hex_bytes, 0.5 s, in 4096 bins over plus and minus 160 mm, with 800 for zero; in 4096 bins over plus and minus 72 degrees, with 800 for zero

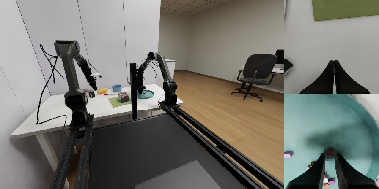R -19 423 1046, 2 100 -2, -62 2 78, 16. L -392 308 841, 24 97 9, 42 -2 -91, 0. Camera 442, 0 39 92, 100 0 0

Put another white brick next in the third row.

66274D7C67EF80E92ED65800800800800800800FFF
